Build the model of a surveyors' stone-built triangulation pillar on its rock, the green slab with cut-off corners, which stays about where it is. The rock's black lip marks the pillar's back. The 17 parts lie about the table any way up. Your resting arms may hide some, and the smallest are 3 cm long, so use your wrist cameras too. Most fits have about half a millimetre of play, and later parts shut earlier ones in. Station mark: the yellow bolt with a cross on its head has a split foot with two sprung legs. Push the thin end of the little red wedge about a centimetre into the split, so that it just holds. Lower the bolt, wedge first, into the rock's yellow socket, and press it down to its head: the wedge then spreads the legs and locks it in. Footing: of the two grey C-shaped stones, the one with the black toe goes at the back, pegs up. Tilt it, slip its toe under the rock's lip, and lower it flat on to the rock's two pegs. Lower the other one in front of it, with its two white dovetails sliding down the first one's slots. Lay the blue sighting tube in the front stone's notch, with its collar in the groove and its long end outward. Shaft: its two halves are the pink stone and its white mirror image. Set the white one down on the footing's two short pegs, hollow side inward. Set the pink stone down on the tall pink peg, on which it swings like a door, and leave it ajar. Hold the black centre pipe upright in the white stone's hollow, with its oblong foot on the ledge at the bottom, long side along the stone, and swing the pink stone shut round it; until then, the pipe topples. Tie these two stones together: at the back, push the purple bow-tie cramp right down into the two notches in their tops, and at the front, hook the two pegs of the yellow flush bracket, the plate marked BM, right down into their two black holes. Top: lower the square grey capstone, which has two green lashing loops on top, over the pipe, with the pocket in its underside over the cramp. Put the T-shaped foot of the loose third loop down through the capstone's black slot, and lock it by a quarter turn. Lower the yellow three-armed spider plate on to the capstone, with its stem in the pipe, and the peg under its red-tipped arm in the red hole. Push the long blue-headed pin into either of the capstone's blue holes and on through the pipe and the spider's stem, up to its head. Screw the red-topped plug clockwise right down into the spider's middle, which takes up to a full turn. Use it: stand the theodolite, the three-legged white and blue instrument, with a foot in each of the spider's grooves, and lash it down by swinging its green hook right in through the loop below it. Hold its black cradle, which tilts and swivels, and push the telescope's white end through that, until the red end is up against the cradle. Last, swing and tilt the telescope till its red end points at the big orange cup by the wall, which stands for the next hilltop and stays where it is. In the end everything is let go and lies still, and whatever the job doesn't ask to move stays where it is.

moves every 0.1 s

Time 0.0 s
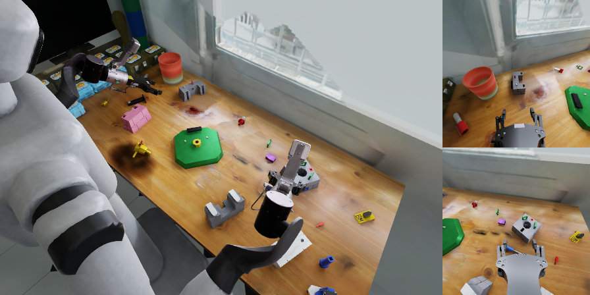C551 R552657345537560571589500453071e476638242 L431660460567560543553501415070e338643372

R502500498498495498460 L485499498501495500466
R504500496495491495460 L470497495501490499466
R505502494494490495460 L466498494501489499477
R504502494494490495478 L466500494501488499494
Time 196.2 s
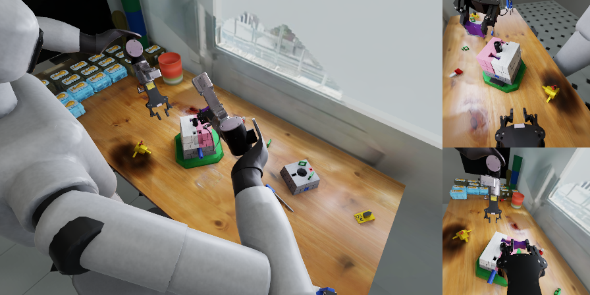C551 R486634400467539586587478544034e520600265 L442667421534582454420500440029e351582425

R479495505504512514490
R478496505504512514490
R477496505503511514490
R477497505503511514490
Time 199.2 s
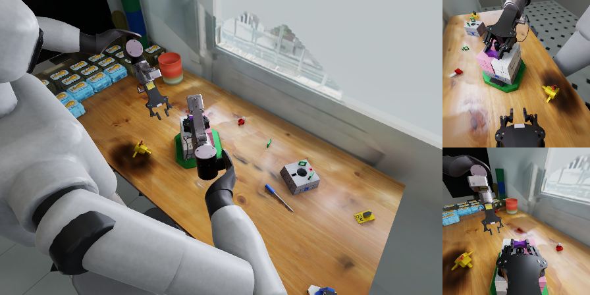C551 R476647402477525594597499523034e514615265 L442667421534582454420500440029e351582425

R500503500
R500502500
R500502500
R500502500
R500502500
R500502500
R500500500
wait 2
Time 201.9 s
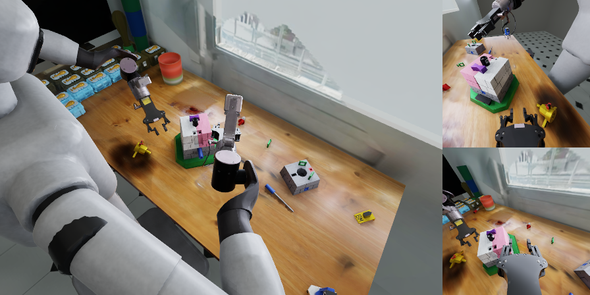C551 R506639381503540591599512491042e513597243 L442671404545564438420499440029e347588424

R533503482495510503500
R534503482495510503500
R534504482495510502500
R535504482495511502500
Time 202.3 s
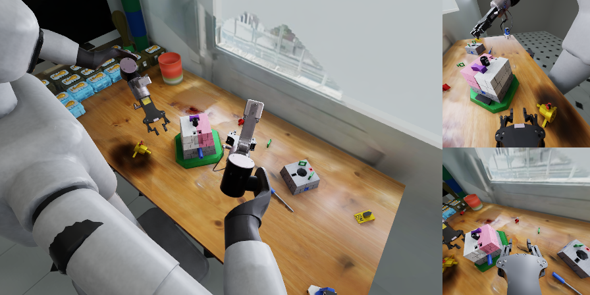C551 R519641374514548587596516476042e512592239 L442671404545564438420499440029e347588424

R534503483495510503500
R535503483495510503500
R536503482495511502500
R534503482495510502500
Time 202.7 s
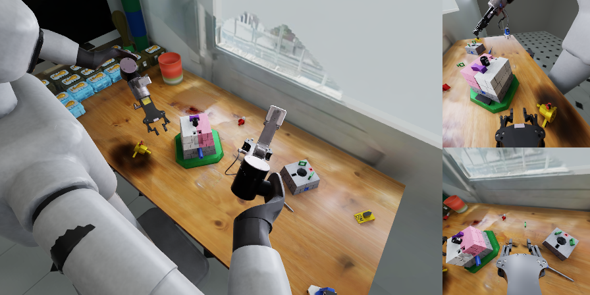C551 R532644367523555580590518461042e511589237 L442671404545564438420499440029e347588424

R534504483495510502500
R535504483495510502500
R534504483495510502500
R535503483495511502500
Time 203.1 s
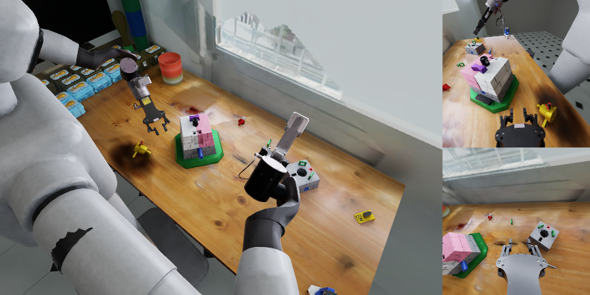C551 R545647360531563571583518448042e511587236 L442671404545564438420499440029e347588424

R535504483495510503500
R534504483495510503500
R534504483495510502500
R533504484495510502500
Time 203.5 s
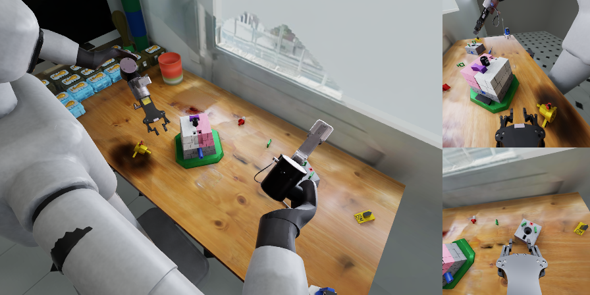C551 R558650352538570561574517435042e512588237 L442671404545564438420499440029e347588424

R533505484496510503500
R533505485496510503500
R534506484495510502500e503513508
R533505485495510502500e503514509
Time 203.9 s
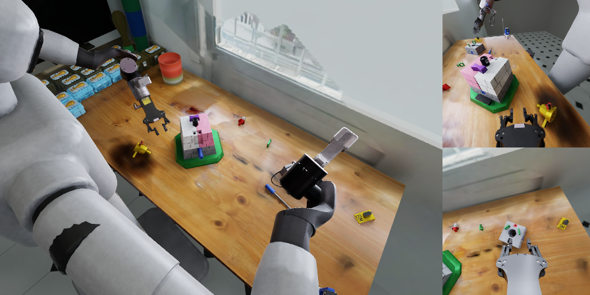C551 R571653345542576550563514424042e513591240 L442671404545564438420499440029e347588424

R531509484496510504500
R531509484496510504500
R533506484495510502500
R533506485495510502500
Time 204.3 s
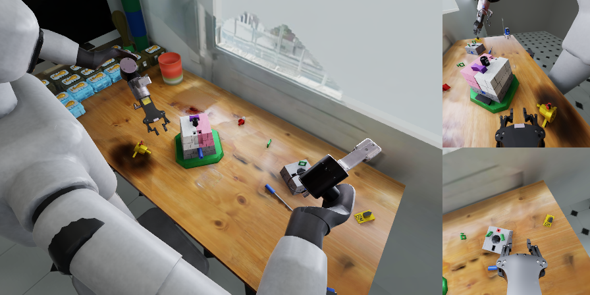C551 R584658338545581537552511415042e515596245 L442671404545564438420499440029e347588424

R532507485496510503500
R532507484496510503500
R532507484496510503500
R532508485496510503500
